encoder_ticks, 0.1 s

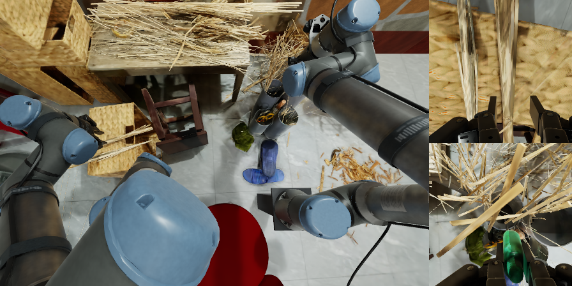R joints -75 -93 -120 -43 87 14, 531 -316 567, 25 0 -97, 0 -100 0, 20. L joints -34 -66 -148 -53 88 -55, 270 447 508, 8 3 -100, 93 35 8, 37. Camera 82 14 1183, 24 -1 -97, 0 -100 1
1195,988,680,1561,3033,2208,20,1664,1301,366,1447,3044,1426,37

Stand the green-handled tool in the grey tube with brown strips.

1195,984,677,1567,3033,2208,0,1664,1301,366,1447,3044,1426,36
